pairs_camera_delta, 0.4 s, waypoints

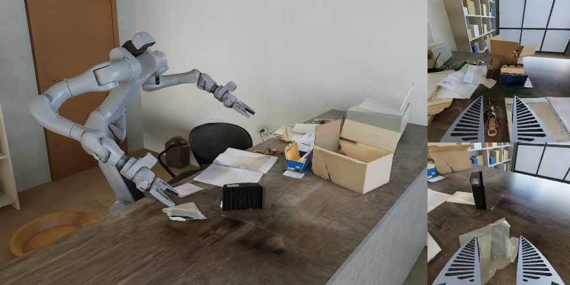R -164 229 1632, 78 60 15, -9 34 -94, 83. L 205 -161 2268, 78 59 -23, -47 31 -83, 60. Camera 856, 0 -94 -34

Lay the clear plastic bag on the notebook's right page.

R: position x=+33 y=+38 z=+9 rotation rx=-0.2 ry=+0.0 rz=-0.2 grip=+1 | L: position x=+0 y=+0 z=+0 rotation rx=+0.0 ry=+0.0 rz=+0.0 grip=+1
